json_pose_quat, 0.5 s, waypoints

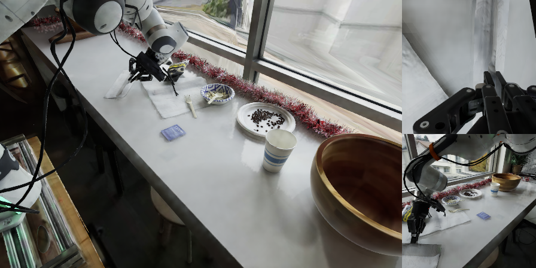R 539 370 36, -52 52 -67, -48 47 74, 9. Camera 144 -539 536, 51 54 -67, 74 -67 2
{"arm": {"position": [0.539, 0.370, 0.036], "rotation": [0.155, 0.352, -0.844, -0.373], "gripper": 0.009}}

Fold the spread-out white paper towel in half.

{"arm": {"position": [0.540, 0.371, 0.036], "rotation": [0.154, 0.352, -0.845, -0.372], "gripper": 0.025}}
